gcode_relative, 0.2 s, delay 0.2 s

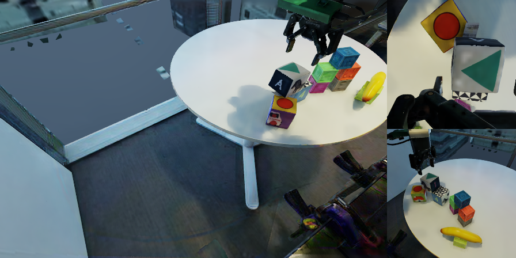R 547 -112 201, 0 0 -100, 100 2 0, 88. Camera 250 416 526, 57 -28 -78, -50 -86 -6

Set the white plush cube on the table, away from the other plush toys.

G91 G1 X-0.4 Y-0.4 Z1.6
